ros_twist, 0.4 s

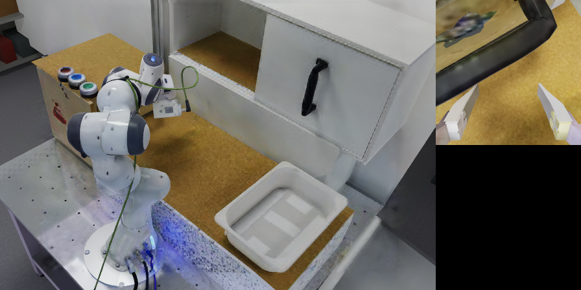R 330 296 138, 21 37 -91, 86 -51 -1, 78. Camera -560 -814 1181, 58 47 -66, 67 -74 5

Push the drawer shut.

twist: {linear: {x: -0.001, y: 0.011, z: 0.002}, angular: {x: 0.00, y: 0.00, z: 0.00}}
gripper: {position: 0.079}
